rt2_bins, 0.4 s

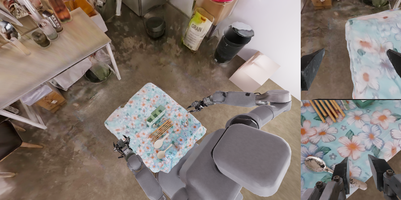R 270 -356 112, 41 47 -78, 82 -56 9, 31. L 535 228 151, 80 -9 -59, -14 -99 -4, 88. Camera 216 200 1392, 26 -29 -92, -74 -67 0

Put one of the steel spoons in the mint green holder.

0 122 119 114 111 140 182 167 128 128 128 128 128 128 0
